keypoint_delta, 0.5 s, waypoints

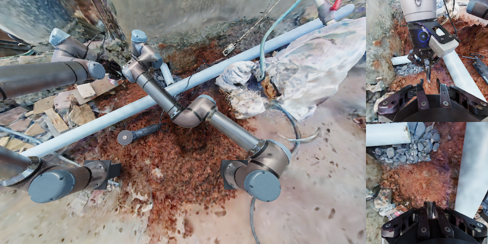R -348 670 524, -40 90 -16, 27 -5 -96, 19. L -414 606 506, 45 89 9, 16 1 -99, 40. Camera 1029, 0 96 27, 100 0 0

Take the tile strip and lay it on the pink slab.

R496499496503498480493500517 L505498500500499499499500498
